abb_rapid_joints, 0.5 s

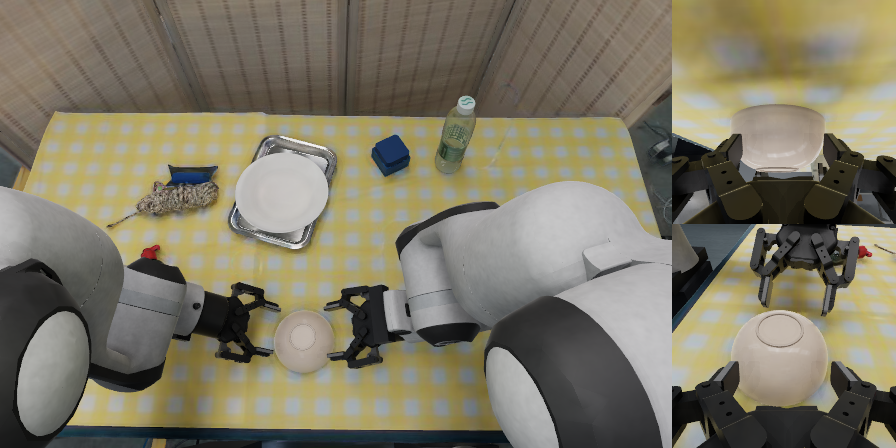R joints 10 13 4 -160 97 126 141, 271 -17 54, -4 83 -55, 100 6 2, 80. L joints -9 14 8 -158 -77 125 -54, 279 99 44, -12 -78 -62, 99 -16 0, 72. Camera 126 -22 898, 40 -1 -92, -3 -100 0
T_ROB_R: MoveAbsJ [10.4,13.5,4.1,-160.3,97.4,125.6,140.9], vmax, fine, tool0;
T_ROB_R: g_MoveTo 79.9;
T_ROB_L: MoveAbsJ [-8.6,14.0,7.7,-158.4,-77.1,124.8,-54.3], vmax, fine, tool0;
T_ROB_L: g_MoveTo 72.0;

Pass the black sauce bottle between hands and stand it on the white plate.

T_ROB_R: MoveAbsJ [6.3,7.9,1.0,-157.7,92.7,117.8,149.7], vmax, fine, tool0;
T_ROB_R: g_MoveTo 80.0;
T_ROB_L: MoveAbsJ [-8.6,1.3,9.6,-160.7,-59.6,129.2,-61.9], vmax, fine, tool0;
T_ROB_L: g_MoveTo 71.5;
